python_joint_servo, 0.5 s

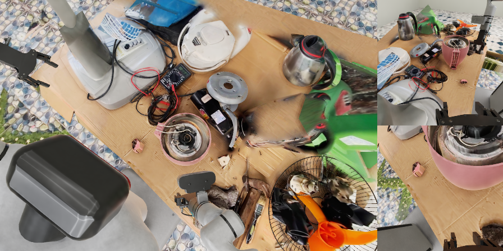R joints 17 74 -150 -121 -132 -52 201, 143 -152 82, 2 34 -94, 70 -68 -23, 39. L joints 18 -46 94 75 40 85 -74, 199 361 285, 24 -66 -71, -94 -34 0, 59. Camera 158 -155 960, 20 14 -97, 57 -83 0
right.servo_j([0.298, 1.286, -2.623, -2.111, -2.313, -0.915, 3.511])
right.gripper.move(0.039)
left.servo_j([0.306, -0.800, 1.649, 1.309, 0.705, 1.476, -1.285])
left.gripper.move(0.059)

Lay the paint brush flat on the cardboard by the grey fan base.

right.servo_j([0.030, 1.133, -2.509, -2.150, -2.425, -0.808, 3.533])
right.gripper.move(0.038)
